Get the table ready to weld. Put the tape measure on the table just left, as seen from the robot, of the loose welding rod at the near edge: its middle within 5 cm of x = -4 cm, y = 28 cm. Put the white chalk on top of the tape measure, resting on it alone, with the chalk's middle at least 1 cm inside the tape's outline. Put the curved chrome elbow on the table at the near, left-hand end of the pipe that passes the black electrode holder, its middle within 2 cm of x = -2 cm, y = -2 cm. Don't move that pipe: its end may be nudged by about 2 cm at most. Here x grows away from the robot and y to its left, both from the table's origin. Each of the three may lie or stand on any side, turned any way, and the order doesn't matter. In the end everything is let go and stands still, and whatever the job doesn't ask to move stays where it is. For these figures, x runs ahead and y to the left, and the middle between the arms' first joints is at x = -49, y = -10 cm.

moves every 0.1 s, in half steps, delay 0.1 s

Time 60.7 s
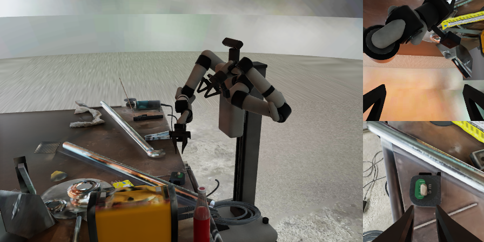C520 R497674613495569428400501507025e507634729 L523611644426563474533500406089e617630637

hold
hold
hold
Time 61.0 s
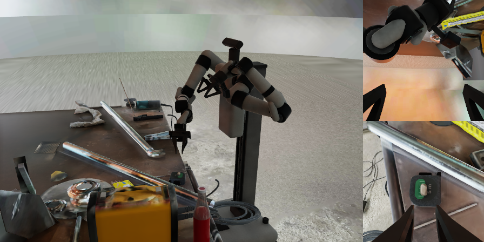C520 R497674613495569428400501507025e507634729 L523611644426563474533500406089e617630637

done
